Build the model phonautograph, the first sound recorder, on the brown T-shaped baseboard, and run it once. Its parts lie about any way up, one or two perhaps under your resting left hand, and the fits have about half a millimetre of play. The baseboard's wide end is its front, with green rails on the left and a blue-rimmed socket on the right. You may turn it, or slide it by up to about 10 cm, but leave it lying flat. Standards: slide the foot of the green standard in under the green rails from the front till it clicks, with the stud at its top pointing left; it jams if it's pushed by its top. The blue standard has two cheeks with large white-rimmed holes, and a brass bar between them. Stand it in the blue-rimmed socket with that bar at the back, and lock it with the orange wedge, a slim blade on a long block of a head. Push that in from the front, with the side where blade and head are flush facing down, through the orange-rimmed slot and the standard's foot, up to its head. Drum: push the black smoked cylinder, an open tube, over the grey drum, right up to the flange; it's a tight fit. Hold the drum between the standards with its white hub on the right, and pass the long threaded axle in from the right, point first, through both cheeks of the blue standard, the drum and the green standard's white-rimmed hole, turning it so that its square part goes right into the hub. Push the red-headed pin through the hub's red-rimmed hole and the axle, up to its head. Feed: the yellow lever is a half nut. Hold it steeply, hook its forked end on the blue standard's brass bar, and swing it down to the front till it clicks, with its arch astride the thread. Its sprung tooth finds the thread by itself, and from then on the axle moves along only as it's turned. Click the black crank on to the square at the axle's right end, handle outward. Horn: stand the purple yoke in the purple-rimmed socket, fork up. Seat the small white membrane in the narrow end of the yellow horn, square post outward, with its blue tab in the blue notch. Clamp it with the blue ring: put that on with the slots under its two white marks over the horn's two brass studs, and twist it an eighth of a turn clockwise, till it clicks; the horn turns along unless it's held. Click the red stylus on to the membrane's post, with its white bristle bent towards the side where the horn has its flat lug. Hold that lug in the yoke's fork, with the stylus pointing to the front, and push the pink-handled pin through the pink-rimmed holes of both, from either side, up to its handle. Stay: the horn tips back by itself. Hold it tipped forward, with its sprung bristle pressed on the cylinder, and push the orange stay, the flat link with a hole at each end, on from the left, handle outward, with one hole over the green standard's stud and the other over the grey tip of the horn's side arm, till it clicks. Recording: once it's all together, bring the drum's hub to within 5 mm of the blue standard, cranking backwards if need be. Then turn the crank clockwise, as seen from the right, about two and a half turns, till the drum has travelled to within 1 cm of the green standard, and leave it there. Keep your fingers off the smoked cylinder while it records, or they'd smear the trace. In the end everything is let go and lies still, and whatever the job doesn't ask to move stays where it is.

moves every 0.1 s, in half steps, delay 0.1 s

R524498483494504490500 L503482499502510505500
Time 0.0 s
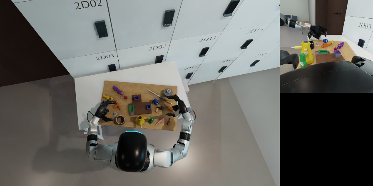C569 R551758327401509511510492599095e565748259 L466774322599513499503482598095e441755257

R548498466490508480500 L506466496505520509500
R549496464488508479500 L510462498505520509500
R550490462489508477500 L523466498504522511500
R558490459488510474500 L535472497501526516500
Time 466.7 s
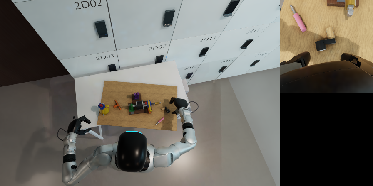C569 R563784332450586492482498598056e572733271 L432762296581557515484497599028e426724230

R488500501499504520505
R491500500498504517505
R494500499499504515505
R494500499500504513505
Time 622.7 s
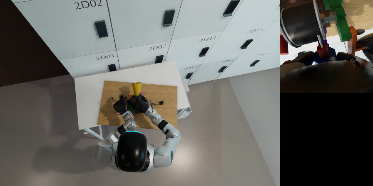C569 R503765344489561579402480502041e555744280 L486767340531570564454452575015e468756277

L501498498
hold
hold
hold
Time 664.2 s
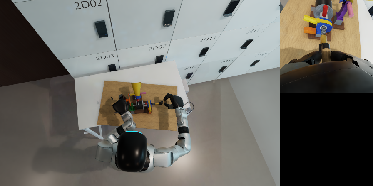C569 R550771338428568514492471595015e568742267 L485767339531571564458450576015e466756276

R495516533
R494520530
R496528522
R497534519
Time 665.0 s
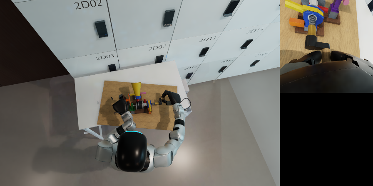C569 R549779346427567514492472596015e560742278 L485767339531571564458450576015e466756276

R500532478
R501530471
R500520464
R502512463
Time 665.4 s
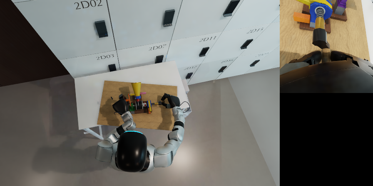C569 R549785342427567514492471595015e559744277 L485767339531571564458450576015e466756276

R502500463
R501494465
R500484464
R500478469
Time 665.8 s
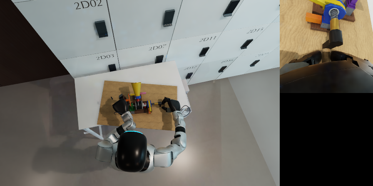C569 R549786335428568514491471595015e564746268 L485767339531571564458450576015e466756276

R497470474
R497466479
R497460488
R495458496
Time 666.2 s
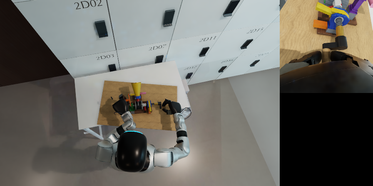C569 R549781331429569514491471595015e567746261 L485767339531571564458450576015e466756276

R496458505
R497460510
R497466519
R496468527
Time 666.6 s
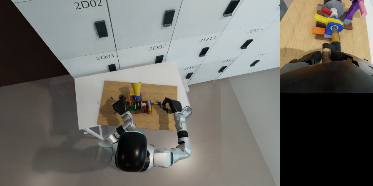C569 R548775332428569514491472595015e569744261 L485767339531571564458450576015e466756276

R497480519
R499494506
hold
hold
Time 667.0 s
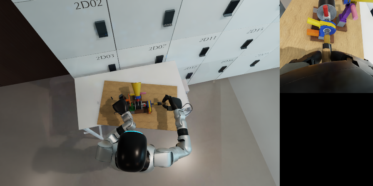C569 R548771335429569514491471595015e569743263 L485767339531571564458450576015e466756276

hold
R497496512
R495494524
R494498535
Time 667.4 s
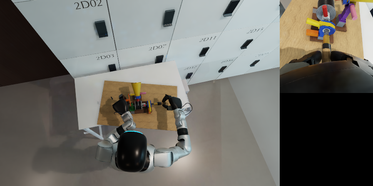C569 R548771336428568514492472596015e568743264 L485767339531571564458450576015e466756276

R496506536
R497516534
R496520531
R498530526
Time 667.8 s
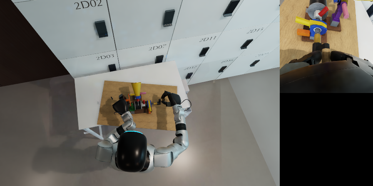C569 R547772343427567514492472596015e565743271 L485767339531571564458450576015e466756276

R499534520
R499538511
R498540504
R501540494
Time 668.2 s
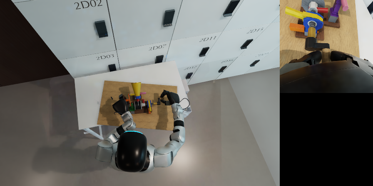C569 R546778346427567514493472596015e561743276 L485767339531571564458450576015e466756276

R500538487
R500532478
R502532470
R500524464
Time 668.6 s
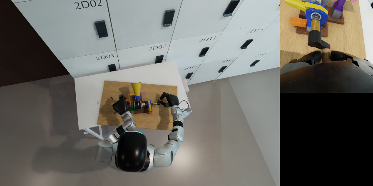C569 R546784343427567514493471596015e560744276 L485767339531571564458450576015e466756276

R501512465
R501500462
R501494462
R501484465
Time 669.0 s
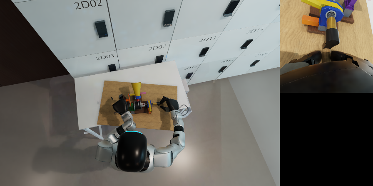C569 R546786337428568514492471595015e562747269 L485767339531571564458450576015e466756276

R501480467
R499470475
R497466479
R497462488
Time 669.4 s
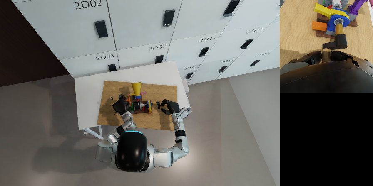C569 R547782331428568514491472595015e566747262 L485767339531571564458450576015e466756276

R496460494
R496460505
R497460512
R497466521
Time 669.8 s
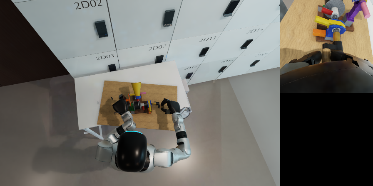C569 R546776331428568514491472596015e568745260 L485767339531571564458450576015e466756276

R498468528
R498478532
R498490532
R497498521
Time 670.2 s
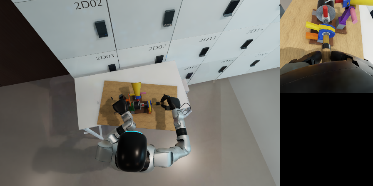C569 R545771336428568514491471595015e568744264 L485767339531571564458450576015e466756276

R497502519
R497504521
R496504522
R497504514
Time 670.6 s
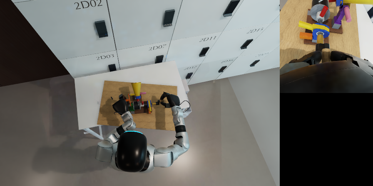C569 R545771340427567514493472596015e566743268 L485767339531571564458450576015e466756276

R497506510
R497508510
R498510513
R497512514
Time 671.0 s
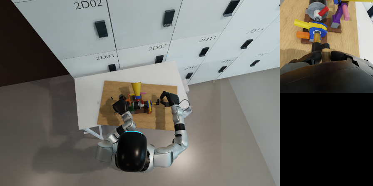C569 R545772342427567514492472596015e565743270 L485767339531571564458450576015e466756276

R497512510
R499508506
R499502502
hold
